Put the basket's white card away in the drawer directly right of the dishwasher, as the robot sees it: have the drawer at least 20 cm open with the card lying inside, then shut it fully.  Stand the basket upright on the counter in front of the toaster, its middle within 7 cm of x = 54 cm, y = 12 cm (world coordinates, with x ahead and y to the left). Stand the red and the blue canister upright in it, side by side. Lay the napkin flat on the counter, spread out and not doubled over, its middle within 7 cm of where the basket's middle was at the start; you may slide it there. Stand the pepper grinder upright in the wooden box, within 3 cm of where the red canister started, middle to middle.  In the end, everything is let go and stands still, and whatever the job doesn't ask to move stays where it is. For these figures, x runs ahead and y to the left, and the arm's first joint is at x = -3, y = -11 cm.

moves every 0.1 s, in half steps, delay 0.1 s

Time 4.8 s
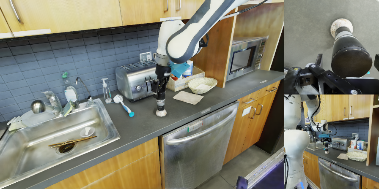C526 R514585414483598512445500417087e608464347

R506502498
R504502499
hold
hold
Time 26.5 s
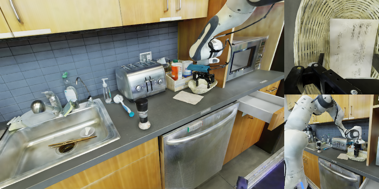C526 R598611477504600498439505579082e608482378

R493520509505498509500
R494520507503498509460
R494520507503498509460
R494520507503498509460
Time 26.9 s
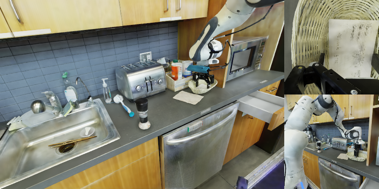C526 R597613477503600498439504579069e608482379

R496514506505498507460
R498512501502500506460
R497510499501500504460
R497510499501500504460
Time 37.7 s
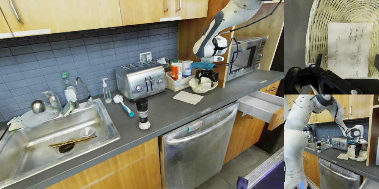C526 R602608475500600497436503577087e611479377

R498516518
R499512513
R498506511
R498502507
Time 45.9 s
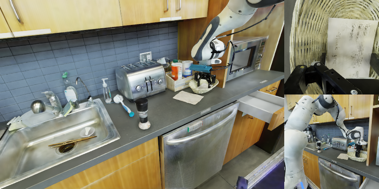C526 R600613479501600498439502579072e609482380

R496520506501500502460
R498522505501500502460
R498522505501500502460
R498522505
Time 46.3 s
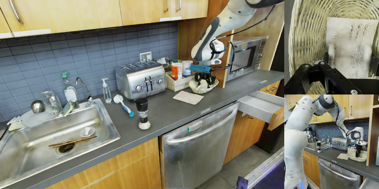C526 R600613479501600499439502579067e609483380

R498522505
R498522505
R498522505
R497522503
R497522503
R497522503
R497522503
R497522503
R497522503
R497522503
R497522503
R497490503
R497460503
R502418495
R509378484
R530374444498506501490
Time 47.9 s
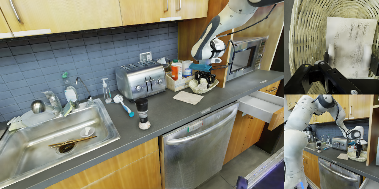C526 R600609480501600500439500579067e610481378

R550386405497510499490
R574418360497514497490
R587446331497516497490
R606468331497516499490
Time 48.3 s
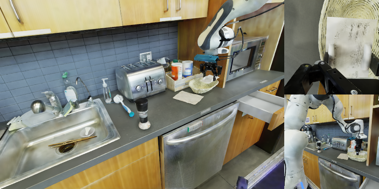C526 R608595471503600501443501582067e616471367

R618482341503516501490
R636500371503514503490
R647512395504512505490
R656524427502508506490
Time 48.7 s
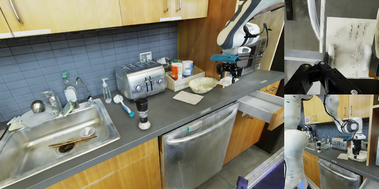C526 R628594451505600499451503587067e627462354

R663532450502504506490
R666538475
R663546491502500506490
R666554505500500504490
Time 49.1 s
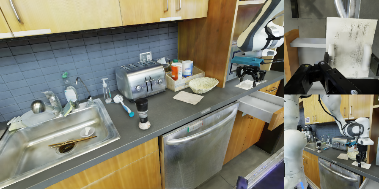C526 R653599443502600500455501589067e634462352

R669562512499500503490
R665566520497500499490
R656570525497500499490
R614582526
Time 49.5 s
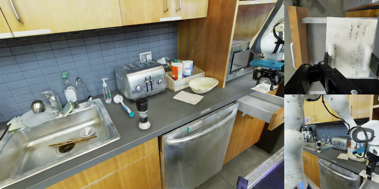C526 R677606441500600500457500590067e635466361

R574592526
R535574525
R515550524
R506524523
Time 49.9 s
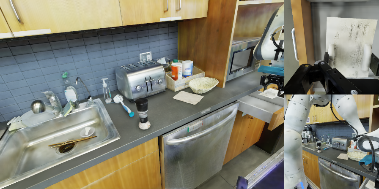C526 R689617441500600498458502591067e637472373

R504506522
R505500519
R504500518
R504500511
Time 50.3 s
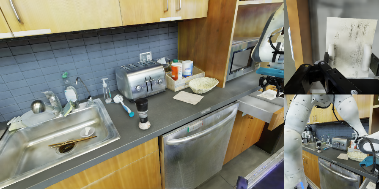C526 R689619443501600498457502590067e637474376

R503502508
R501504502
R498504501
hold
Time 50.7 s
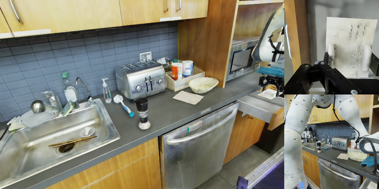C526 R690619444500600499456501590067e637475376

hold
hold
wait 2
R499530498
R499564498
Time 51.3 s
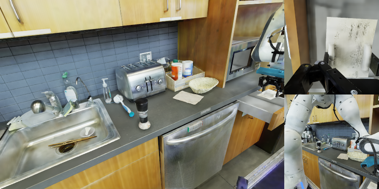C526 R689619444500600499456501590067e638476378

R502602499
R506630500
R511620502
R512598504
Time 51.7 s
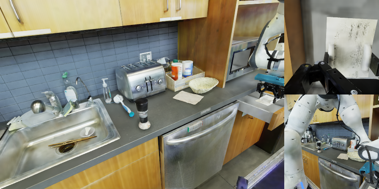C526 R688634443498600498457501590067e639482384

R512572508
R510552511
R509530512
R508514510
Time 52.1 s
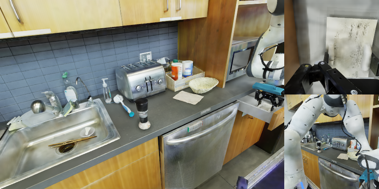C526 R689644443499600497457502590067e641489390

R507502508
R505498509
R504498505
hold
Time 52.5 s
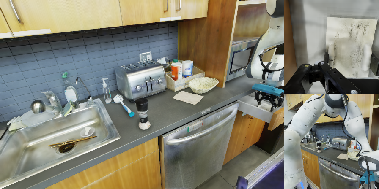C526 R689645444500600498457501590067e642491391

hold
hold
hold
hold
R499500498500500500514
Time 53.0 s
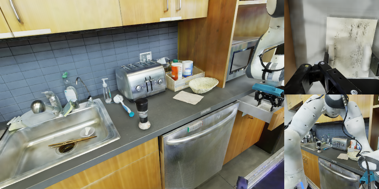C526 R690645444500600499456501590067e642491391

R499500498500500500513
R499500498500500500513
R499500498500500500507
hold
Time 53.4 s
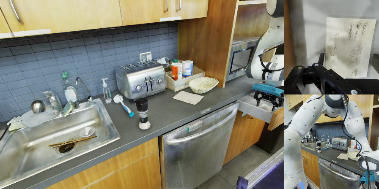C526 R690645444500600499456501590081e642490391

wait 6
R499466498
R500434500
R502382495
R504340488
R518340461500502506483
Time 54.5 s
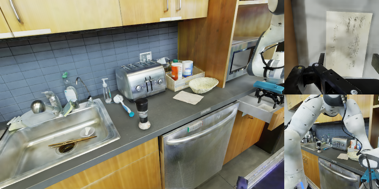C526 R693636446502600501455500589080e641485386

R534358436502502510483
R569402400506502515460
R599438376509500518469
R617470367511500519460
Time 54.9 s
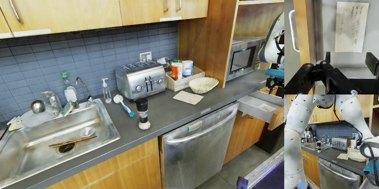C526 R701620440500600505456496590060e643476376

R623488371515500522460
R594518403526498524460
R566544437536496529463
R537584473548496531473
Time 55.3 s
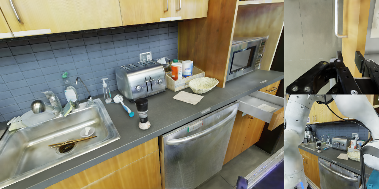C526 R721620420492599515458483589023e656474369

R525618497555494533483
R512624521552494530493
R508616538546496526500
R498582563530496517500
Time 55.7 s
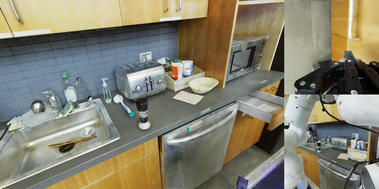C526 R724634415478589539462455581000e671481369

R487550580519496510500
R476520592511496507500
R470502597508496505500
R460496606512494510500
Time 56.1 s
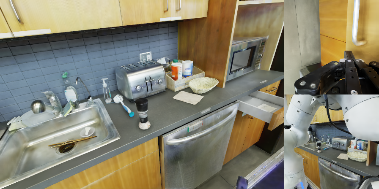C526 R721643423473584547464445576000e679490372

R452496618519494516500
R439498642526492524500
R427498666533490531500
R420496677536488534500
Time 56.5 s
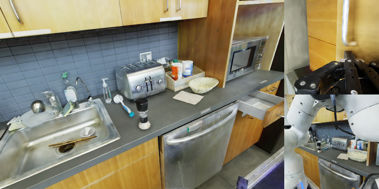C526 R715643436467579553465438570000e679493375

R419496679538488533500
R423494671538488533500
R426494664537488531500
R441492635529490526500
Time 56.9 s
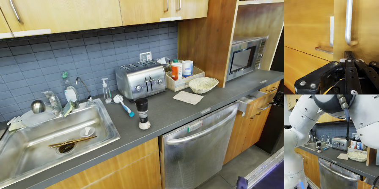C526 R704643459455564562471424558000e681501379

R453494609523492521500
R465494583514494514500
R473492570510496511500
R476492562505496509500
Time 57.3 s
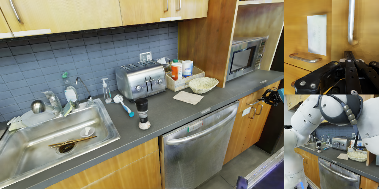C526 R697643472449555567475417550000e683509383

R475492560503498508500
R480492550503498508500
R484494542500498506500
R487494533500498506500
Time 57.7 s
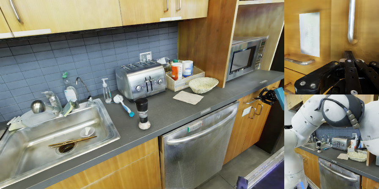C526 R695643477448553568476415548000e683511384

R489494528500498506500
R490494525500498506500
R490494525500498506500
R491494521
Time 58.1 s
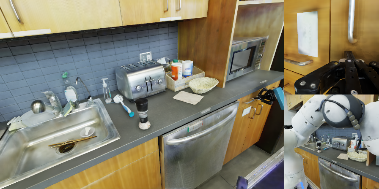C526 R695643478448552568476415548000e682511384

R490496519
R490496519
R500482496
R512468470
R511448436499496503514
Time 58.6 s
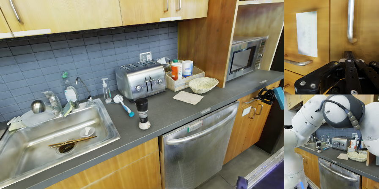C526 R695643478448552568477415548000e682511384

R509432403496496501505
R475416369489492498516
R439404346483486495506
R402396338481482494525
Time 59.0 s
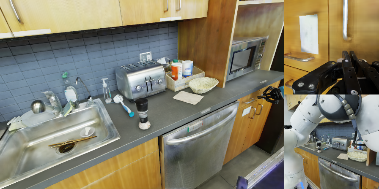C526 R697637470448553567477416549012e681504381

R378390338478482493515
R355390357478482491525
R342394377477482489516
R331398407475482490512
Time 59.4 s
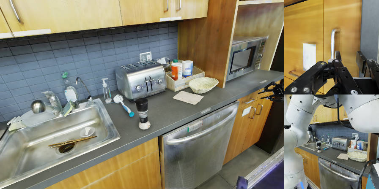C526 R683623455444558559473419553035e672486373

R326404428473482491506
R324408452475484490500
R330414467477484489500
R335420480477486489500
